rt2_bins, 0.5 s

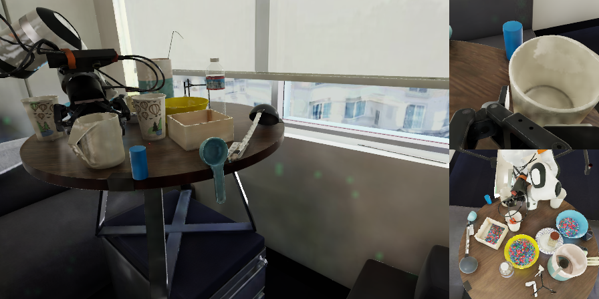R 344 -81 60, -32 -78 -54, -92 38 -1, 88. Camera 55 -603 234, 76 54 -36, 57 -82 -3

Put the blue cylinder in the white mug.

0 141 161 161 134 126 127 0
